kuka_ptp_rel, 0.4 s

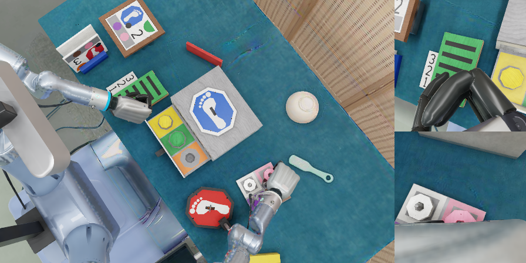R joints 55 -85 6 -52 -71 19 10, 532 -255 54, -12 44 -89, 97 26 0, 40, tips -23 88 122, -41 118 147, -39 76 93, -50 75 74, -64 75 60. L joints -16 -73 -36 -125 19 19 171, 328 182 136, 35 38 -86, 28 -92 -29, 33, tips 12 93 123, 34 117 149, 30 71 85, 43 79 70, 57 75 56. Camera 304 -154 1217, 10 14 -99, 82 -58 0

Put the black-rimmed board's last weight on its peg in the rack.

R: PTP_REL {A1 0.00, A2 -1.62, A3 -0.03, A4 2.93, A5 -5.65, A6 -0.61, A7 6.10}
R: GRIP(20.2)
L: GRIP(39.6)
